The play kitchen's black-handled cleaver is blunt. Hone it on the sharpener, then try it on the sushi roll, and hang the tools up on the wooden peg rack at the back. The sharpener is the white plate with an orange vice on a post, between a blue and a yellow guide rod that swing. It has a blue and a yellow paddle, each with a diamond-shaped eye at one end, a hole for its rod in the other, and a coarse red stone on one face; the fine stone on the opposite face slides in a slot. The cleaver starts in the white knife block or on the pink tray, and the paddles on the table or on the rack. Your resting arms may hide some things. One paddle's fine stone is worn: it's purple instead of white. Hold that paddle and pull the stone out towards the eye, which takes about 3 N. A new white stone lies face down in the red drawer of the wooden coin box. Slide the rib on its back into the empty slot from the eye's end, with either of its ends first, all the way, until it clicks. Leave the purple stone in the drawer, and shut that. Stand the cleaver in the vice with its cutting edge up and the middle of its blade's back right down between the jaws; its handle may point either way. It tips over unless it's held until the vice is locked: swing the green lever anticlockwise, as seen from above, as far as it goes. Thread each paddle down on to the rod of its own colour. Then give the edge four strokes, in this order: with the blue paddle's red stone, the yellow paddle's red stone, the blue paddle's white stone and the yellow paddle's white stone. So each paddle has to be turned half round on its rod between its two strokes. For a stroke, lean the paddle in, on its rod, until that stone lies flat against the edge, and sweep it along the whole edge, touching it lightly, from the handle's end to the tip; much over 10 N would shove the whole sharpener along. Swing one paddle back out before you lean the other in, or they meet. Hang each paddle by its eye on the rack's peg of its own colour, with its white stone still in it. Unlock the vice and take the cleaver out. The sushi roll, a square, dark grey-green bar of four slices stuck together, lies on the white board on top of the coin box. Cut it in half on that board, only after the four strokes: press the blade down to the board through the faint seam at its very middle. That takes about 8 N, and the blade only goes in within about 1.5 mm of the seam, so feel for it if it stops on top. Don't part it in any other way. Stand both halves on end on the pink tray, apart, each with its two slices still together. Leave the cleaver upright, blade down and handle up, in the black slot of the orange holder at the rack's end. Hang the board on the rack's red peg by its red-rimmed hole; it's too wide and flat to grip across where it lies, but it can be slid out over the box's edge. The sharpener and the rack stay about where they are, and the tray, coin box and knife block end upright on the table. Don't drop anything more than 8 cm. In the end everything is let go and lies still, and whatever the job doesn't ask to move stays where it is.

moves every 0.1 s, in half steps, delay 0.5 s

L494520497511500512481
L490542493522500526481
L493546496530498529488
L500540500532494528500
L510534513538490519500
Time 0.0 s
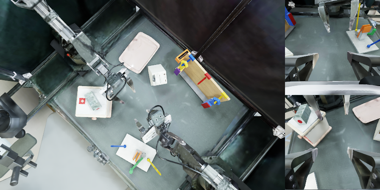C582 R499682255439557555423474442061 L485680273561550439569503572061

L516526520538484517500
L525514529538480508500
L533504535538476502500
L541494538535472497500
L544488538534470492500
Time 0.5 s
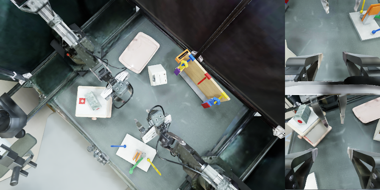C582 R499682255439557555423474442061 L483690274551572453566502575042

L547478538531470487500
L549472537530470482500
L551464534526468478500
L550460532523468475500
L550454530522468471500
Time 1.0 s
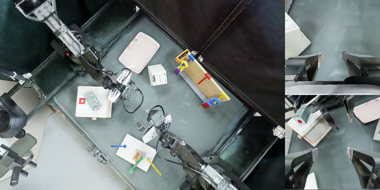C582 R499682255439557555423474442061 L488695281551585485552483584042

L547450527521470469500
L548448521518470464500
L546446517515472461500
L538460511512478466500
L531472506506484472500
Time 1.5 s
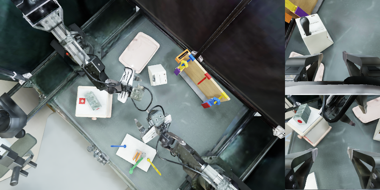C582 R499682255439557555423474442061 L497691290561578517527460587042

L524478502503488475500
L521480502503488475500
L516480499502492482500
L510482496500496489500
L507484496499498493500
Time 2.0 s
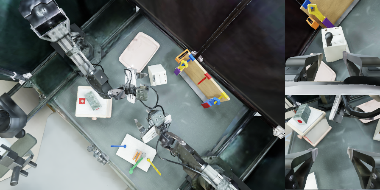C582 R499682255439557555423474442061 L506685294570559539499446584042

L507484496497498494500
L506486497
L504486496
L503488497
L503490497
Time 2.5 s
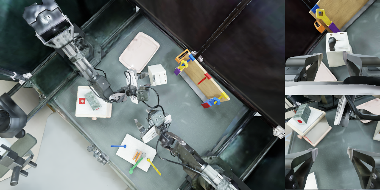C582 R499682255439557555423474442061 L508685295574550545489443582042

L501492499
L501494501
hold
hold
hold
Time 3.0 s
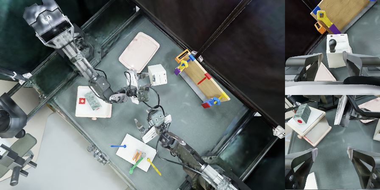C582 R499682255439557555423474442061 L509684294574550545487444582042

hold
hold
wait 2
L510506504
L517510509
L520514512499500499500
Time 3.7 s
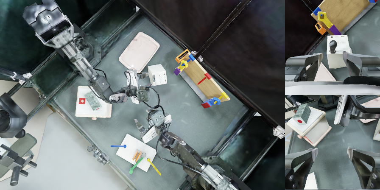C582 R499682255439557555423474442061 L509683294574549545487445582042

L519514515
L517518515
L515520516
L515522516
L515522519
L512522516
L508518514
